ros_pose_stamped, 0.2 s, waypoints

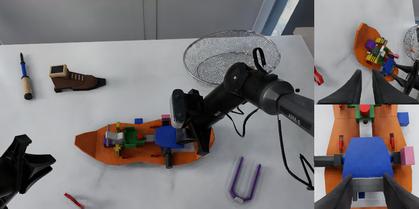R 380 -74 70, -2 50 -87, 100 1 -1, 38. L 278 208 154, 54 -51 -67, 48 -46 74, 15. Camera 83 -6 643, 56 -2 -83, -3 -100 0
right_pose: {position: {x: 0.3797, y: -0.0741, z: 0.0700}, orientation: {x: -0.681, y: -0.685, z: -0.178, w: 0.189}}
right_gripper: {position: 0.0377}
left_pose: {position: {x: 0.2779, y: 0.2079, z: 0.1541}, orientation: {x: 0.840, y: 0.359, z: 0.164, w: 0.372}}
left_gripper: {position: 0.0150}

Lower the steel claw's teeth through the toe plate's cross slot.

right_pose: {position: {x: 0.3797, y: -0.0731, z: 0.0736}, orientation: {x: -0.679, y: -0.687, z: -0.182, w: 0.183}}
right_gripper: {position: 0.0000}
left_gripper: {position: 0.0151}
